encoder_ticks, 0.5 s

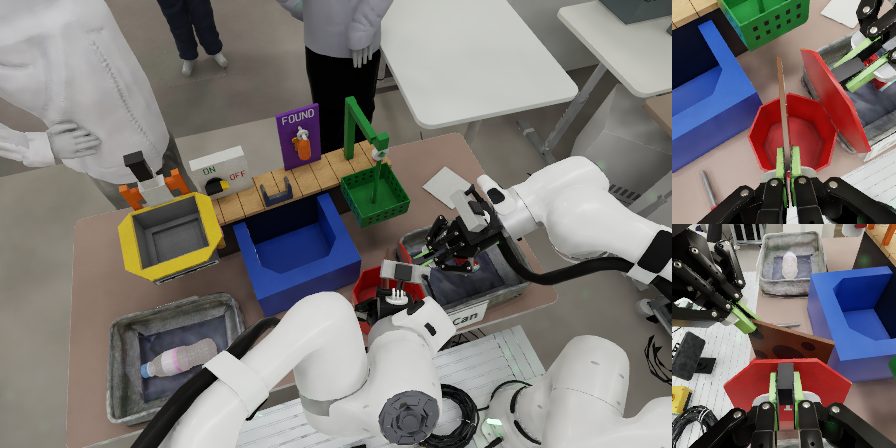R joints 44 -52 -38 -156 32 122 -89, 326 -217 254, -2 85 -53, 100 2 0, 15. L joints -39 -11 -30 -127 41 140 -73, 280 -128 242, 63 -25 -74, -36 -93 0, 6. Camera 53 45 988, 48 -15 -86, -29 -96 0
2548,1453,1621,278,2414,3430,1038,15,1604,1918,1701,606,2516,3645,1215,6

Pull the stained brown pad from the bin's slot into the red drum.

2548,1453,1621,278,2414,3430,1038,0,1620,1947,1686,579,2586,3677,1143,0
